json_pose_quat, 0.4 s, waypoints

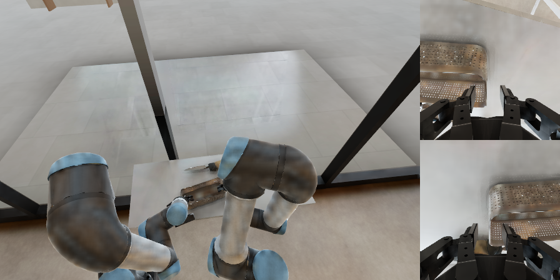R 424 -169 68, 54 22 -81, -24 97 10, 36. L 368 69 69, 58 6 -81, -24 97 -10, 35. Camera -82 -67 1021, 66 -4 -75, -10 -99 -3
{"right": {"position": [0.424, -0.169, 0.068], "rotation": [0.292, -0.099, 0.948, 0.084], "gripper": 0.036}, "left": {"position": [0.368, 0.069, 0.069], "rotation": [0.307, -0.130, 0.943, -0.010], "gripper": 0.035}}

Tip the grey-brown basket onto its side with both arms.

{"right": {"position": [0.436, -0.165, 0.052], "rotation": [0.293, -0.100, 0.947, 0.082]}, "left": {"position": [0.379, 0.070, 0.052], "rotation": [0.305, -0.129, 0.943, -0.009], "gripper": 0.036}}
